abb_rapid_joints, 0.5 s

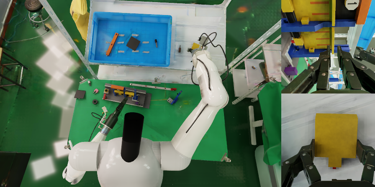R joints 144 -59 -134 48 -76 -48 130, 682 -441 304, 60 -22 -77, -38 -92 -3, 69. L joints -8 64 27 -72 -6 49 -4, 375 58 144, 85 -52 0, 0 0 100, 13. Camera 40 -42 1347, 30 -1 -95, -1 -100 1
T_ROB_R: MoveAbsJ [144.5,-58.6,-133.8,48.5,-76.2,-48.1,130.0], vmax, fine, tool0;
T_ROB_R: g_MoveTo 69.2;
T_ROB_L: MoveAbsJ [-8.4,64.2,27.0,-71.5,-6.1,48.9,-4.4], vmax, fine, tool0;
T_ROB_L: g_MoveTo 13.2;

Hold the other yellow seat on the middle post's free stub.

T_ROB_R: MoveAbsJ [146.8,-58.1,-133.6,49.6,-75.7,-50.1,129.6], vmax, fine, tool0;
T_ROB_R: g_MoveTo 28.6;
T_ROB_L: g_MoveTo 13.4;
